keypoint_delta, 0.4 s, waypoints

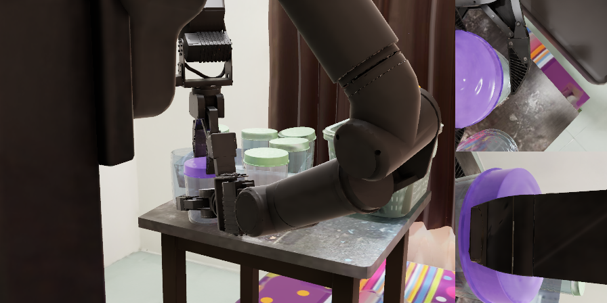R -45 369 1142, -30 26 92, 95 0 31, 82. L -43 301 1121, 0 100 1, -29 -1 96, 89. Camera 405, 0 23 97, 100 0 0

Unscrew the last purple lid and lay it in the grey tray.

R500500500519499507480499494 L502499499476501467522500531
